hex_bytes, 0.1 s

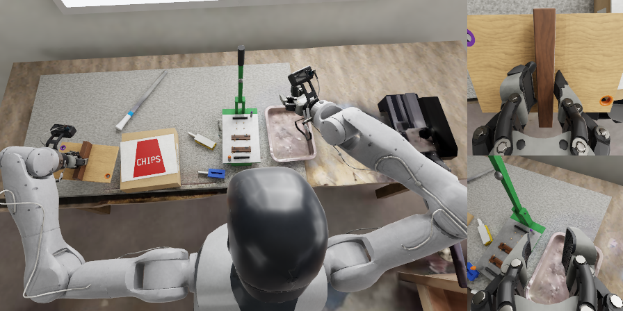R 175 737 486, -48 48 73, 86 8 51, 41. L -562 878 298, 0 94 33, 100 3 -8, 22. Camera 1015, -1 94 34, 100 1 0

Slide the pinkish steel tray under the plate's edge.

6C08B280076D759858AA27BC7B18CC81C80D7CCEFE
